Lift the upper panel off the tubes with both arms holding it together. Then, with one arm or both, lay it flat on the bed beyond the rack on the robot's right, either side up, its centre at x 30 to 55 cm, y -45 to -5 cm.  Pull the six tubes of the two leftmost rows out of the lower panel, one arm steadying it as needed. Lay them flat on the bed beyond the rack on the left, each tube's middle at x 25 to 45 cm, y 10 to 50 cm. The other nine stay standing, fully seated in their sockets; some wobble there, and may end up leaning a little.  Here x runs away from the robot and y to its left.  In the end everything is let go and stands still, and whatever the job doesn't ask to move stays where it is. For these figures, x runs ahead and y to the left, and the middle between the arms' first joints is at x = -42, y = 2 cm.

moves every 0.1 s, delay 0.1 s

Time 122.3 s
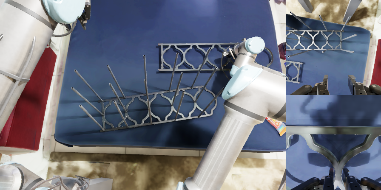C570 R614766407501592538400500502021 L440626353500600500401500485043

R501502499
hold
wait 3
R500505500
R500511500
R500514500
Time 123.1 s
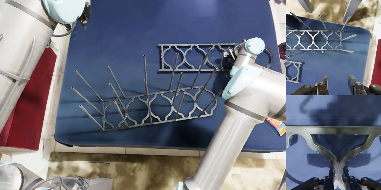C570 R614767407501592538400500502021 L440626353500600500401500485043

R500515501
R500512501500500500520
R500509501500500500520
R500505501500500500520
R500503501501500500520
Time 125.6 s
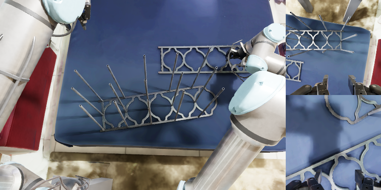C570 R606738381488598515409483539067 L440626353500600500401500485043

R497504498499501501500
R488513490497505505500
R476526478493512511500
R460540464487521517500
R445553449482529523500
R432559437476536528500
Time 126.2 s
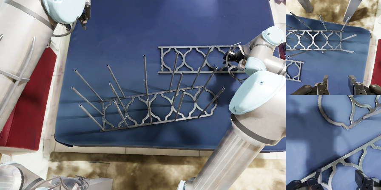C570 R601743377482598512415478547067 L440626353500600500401500485043

R423560428471541531500
R417557423467544532500
R416550422464545531500
R419541425463544528500
R426531432464539525500
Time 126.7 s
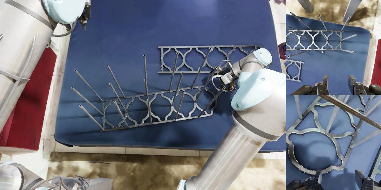C570 R578760356454589498450476583067 L440626353500600500401500485043

R438522443468533520500
R453515457475525515500
R469509472483516510500
R482506484490509506500
R491504491495505503500
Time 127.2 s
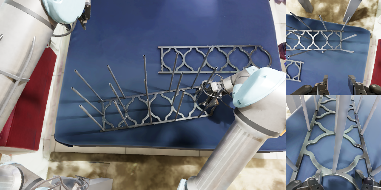C570 R561766340436576491483497598067 L440626353500600500401500485043

R496503496498502502500
R498502498
R499502499
R499502499
hold
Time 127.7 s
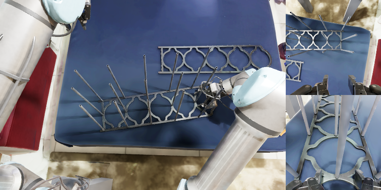C570 R560767339434574490486500599067 L440626353500600500401500485043

hold
hold
hold
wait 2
R500500500500500499476
R499502500500500499476
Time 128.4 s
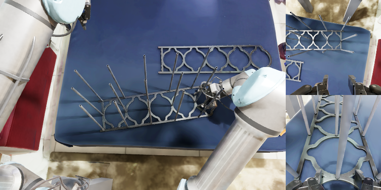C570 R559767338433574490486500599067 L440626353500600500401500485043

R498503500500500499476
R497503500
R497503500500500500485
R497504499
R497504499
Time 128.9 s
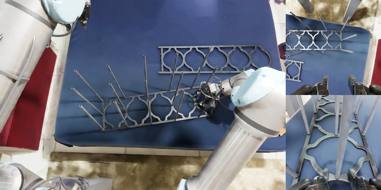C570 R559768339434575490485500599043 L440626353500600500401500485043

R497504499
R497504499
R497503500
R497503500
R497503500
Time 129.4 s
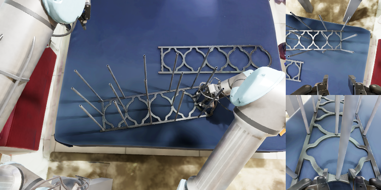C570 R558769338434575490485500599043 L440626353500600500401500485043

R497504500
R497504500
R497503499
R498502499
R498501500
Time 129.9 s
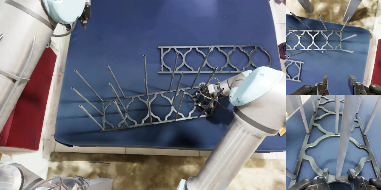C570 R558770338434575490485500599043 L440626353500600500401500485043

hold
hold
R499501500
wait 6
R501501500
hold
hold
hold
hold
L499509501497501501500
L495532503489505503500
L488564504478510505500
L478597503467515505500
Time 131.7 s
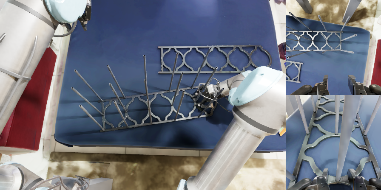C570 R557771338434574490486500599043 L440629353499600497401499486043

L469622498457519504500
L473601496464515502500
L469606489460516499500
L468602484459514496500
L468596481459512494500
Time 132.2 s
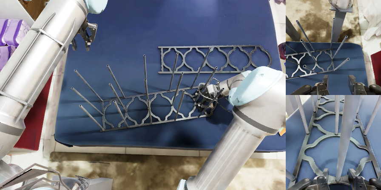C570 R557771338434574490486500599043 L433659353492592462400493505043

L473579482465509494500
L481554486476506496500
L488532491485503497500
L493517495492502498500
L496509497496501499500
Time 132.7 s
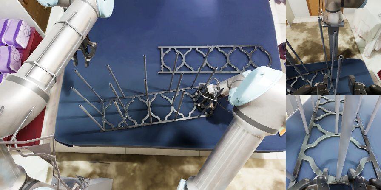C570 R557771338434574490486500599043 L426680348491576436401501515043

L498504499
L499503499
hold
hold
hold
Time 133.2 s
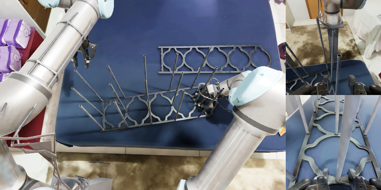C570 R557771338434574490486500599043 L425682348491575434401502516043

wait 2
L499501494
L498502489
L497503484
L497502486
L497502484501500500490
L497503483501500500490
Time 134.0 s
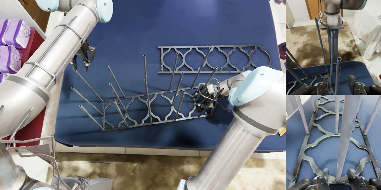C570 R557771338434574490486500599043 L424683345491574433401502515043

L497502484501500499482
L498502486501500499482
L499501489500500499467
L499500492500500500468
L500500495500500500475
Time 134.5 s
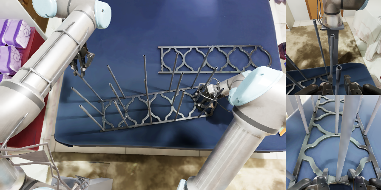C570 R557771338434574490486500599043 L423684340492574433401502515025

L500499497501500500476
L501499498501500500490
L501499499501500500493
L501494500501500500493
L501490500500500500493
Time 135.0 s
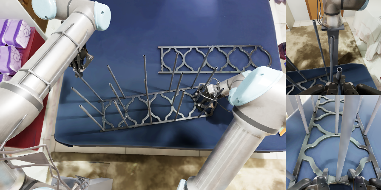C570 R557771338434574490486500599043 L423684339492574434401502515008

L500480500
L499470500
L489461501508500499493
L480456503515500498493
L463451504523500498493
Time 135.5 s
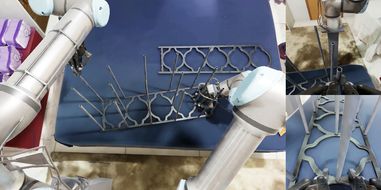C570 R557771338434574490486500599043 L423679339492575435401502515008

L450449506528500497493
L442449506529500497493
L438450506529500498493
L452462505522500498493
L467474503515500499493
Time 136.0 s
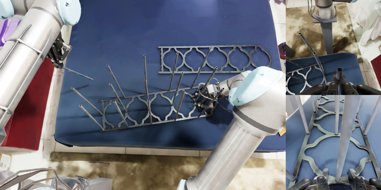C570 R557771338434574490486500599043 L409664340494590457401501515008

L481485502508500500493
L490492501504500500493
L495496500
L497498500
L498499500
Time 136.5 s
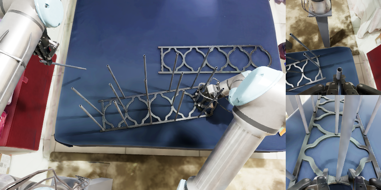C570 R557771338434574490486500599043 L403659341495594466401500515008

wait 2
L501503502
L503510508500502497493
L505521517501504493493
L508536528501507489493
L509551538502509484493
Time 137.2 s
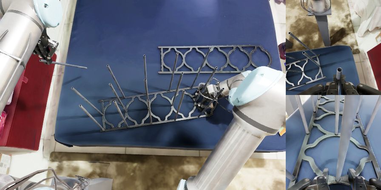C570 R557771338434574490486500599043 L403660343496594467401502517008

L510566548504512480493
L510579556506515476493
L508592562509518473493
L505602565512520471493
L501610566515522470493
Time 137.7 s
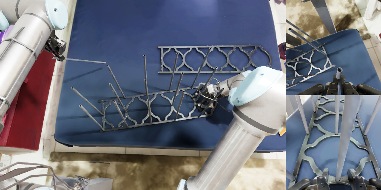C570 R557771338434574490486500599043 L405680357512595471407521530008

L497615564519524469493
L496590547515519476493
L493592543518520476493
L489594539521520476493
L486602537525522475493
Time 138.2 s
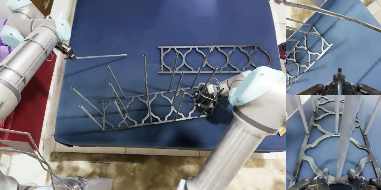C570 R557771338434574490486500599043 L405710375534592482425539554008

L482607533529523475493
L479607526532524476493
L478602518534523478493
L478595509535522480493
L478586502534520482493
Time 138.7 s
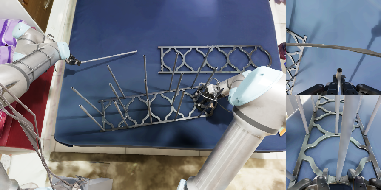C570 R557771338434574490486500599043 L399740385555584498451534581008

L480576496533518485493
L482565492530515488493
L485554489526512490493
L488543489521510493493
L492531490515507495493
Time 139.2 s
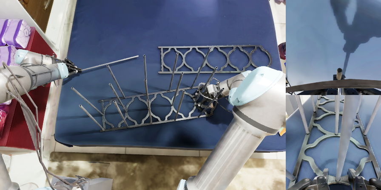C570 R557771338434574490486500599043 L393762385568573513471510595008

L496520493510504497493
L498513495505502498493
L500508497503501499493
L501505498
L501504498
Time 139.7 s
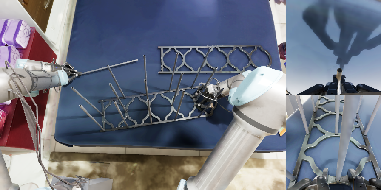C570 R557771338434574490486500599043 L391767383570569518475500597008

L501503498
L501503499
L501502499
hold
hold
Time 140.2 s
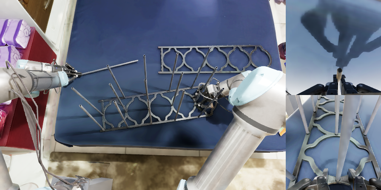C570 R557771338434574490486500599043 L392768382571568518476500597008

hold
L500504500499500501493
L500509500499500503493
L500510500499500503514
L500509501499500502512
L500506502500500502512
L500503502500500501512
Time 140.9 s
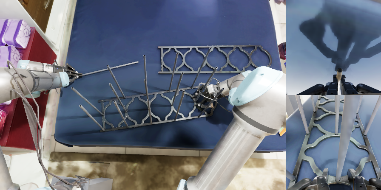C570 R557771338434574490486500599043 L392770382570570517475501597013

L501492500497498504505
L502482498494496508500
L505467493489493513500
L508455488486491517500
L512448483483489520500
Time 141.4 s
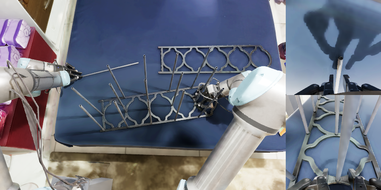C570 R557771338434574490486500599043 L392768381565575515473504596022

L514445479482488521500
L516443476481488522506
L517443473481488523506
L519442471481488523508
L520442469481488523508
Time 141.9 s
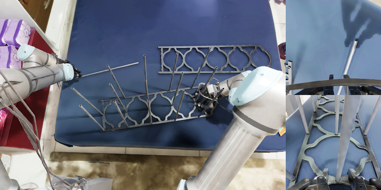C570 R557771338434574490486500599043 L397753375546589506459515590025

L521442468481487523505
L522442466481487523505
L523442465481487523505
L523443464481488523505
L524443463481488523505
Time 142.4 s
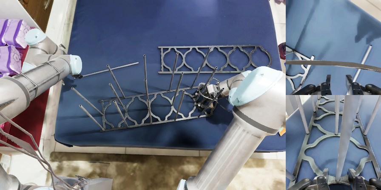C570 R557771338434574490486500599043 L403736365524597491444521580033

L525442463482488523505
L526442462482488523505
L526442460482488523505
L527442459481488523505
L528442458481488523500
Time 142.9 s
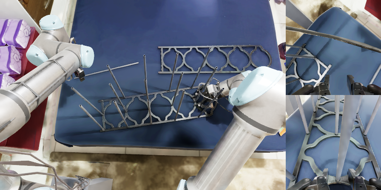C570 R557771338434574490486500599043 L411720354503596473429521567038

L529442456481488524500
L530442455481487524500
L531442453481487524500
L532442451481488523500
L530447454483489521500
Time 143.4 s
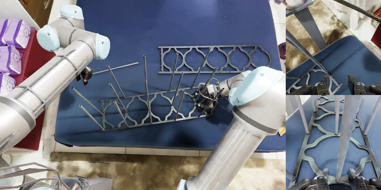C570 R557771338434574490486500599043 L419704340485587452417515553042

L528452457484490519500
L521464468489493514500
L514476479493495509500
L508486488496497505500
L504492495498499503500
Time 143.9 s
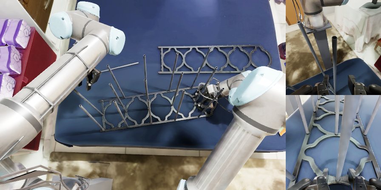C570 R557771338434574490486500599043 L427692329476575439410507543042

L502496498
L501497499
hold
hold
hold
